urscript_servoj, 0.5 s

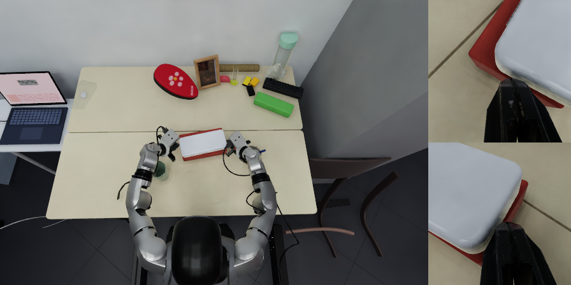R joints -64 -38 46 48 46 19 34, 444 -101 72, 62 57 -54, 69 -72 2, 0. L joints -73 38 -41 43 -26 41 -49, 423 119 77, 46 -49 -74, -73 -69 0, 0. Camera 73 -30 1009, 36 -1 -93, 1 -100 1
servoj([-1.1162, -0.6572, 0.7995, 0.8373, 0.8068, 0.3321, 0.5920]) # right
rq_move(255) # right
servoj([-1.2762, 0.6644, -0.7160, 0.7566, -0.4534, 0.7107, -0.8559]) # left
rq_move(255) # left

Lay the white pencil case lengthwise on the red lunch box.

servoj([-1.1423, -0.6391, 0.8016, 0.8523, 0.8037, 0.3148, 0.6175]) # right
servoj([-1.2911, 0.6508, -0.7128, 0.7448, -0.4569, 0.7050, -0.8558]) # left
